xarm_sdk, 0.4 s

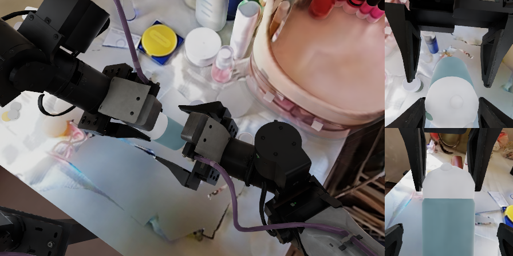R 232 33 167, 19 95 -26, 98 -17 9, 87. L 235 75 201, -6 -71 -70, -99 11 -2, 45. Camera 112 -25 704, 25 6 -97, 23 -97 0
right.set_servo_cartesian([232.1, 32.8, 167.0, 160.4, -74.0, 99.1])
right.set_gripper_position(821)
left.set_servo_cartesian([235.3, 74.7, 201.0, -178.1, -45.1, -97.9])
left.set_gripper_position(423)

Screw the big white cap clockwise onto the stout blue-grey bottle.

right.set_servo_cartesian([233.6, -80.1, 166.1, 157.9, -73.7, 100.9])
right.set_gripper_position(833)
left.set_servo_cartesian([177.5, 70.3, 146.0, -178.7, -16.9, -98.9])
left.set_gripper_position(0)
